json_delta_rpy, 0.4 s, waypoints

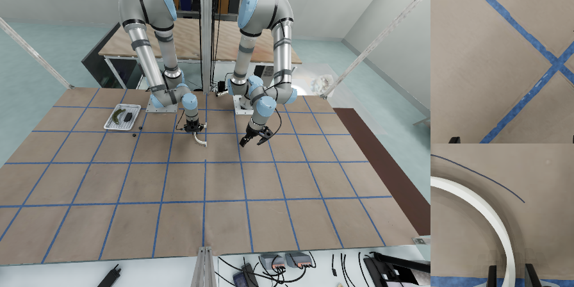R 332 -81 32, -1 0 -100, 5 -100 0, 26. L 467 258 133, 0 0 -100, 68 -73 0, 88. Camera 866 9 805, -50 7 -86, 3 100 6

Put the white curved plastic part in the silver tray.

{"right": {"position": {"x": 0.3, "y": -0.1, "z": -3.0}, "rotation": {"roll": 0.0, "pitch": -0.4, "yaw": 0.0}, "grip": 0.00}, "left": {"position": {"x": -0.1, "y": 0.0, "z": -0.2}, "rotation": {"roll": 0.0, "pitch": 0.1, "yaw": 0.1}, "grip": 1.00}}
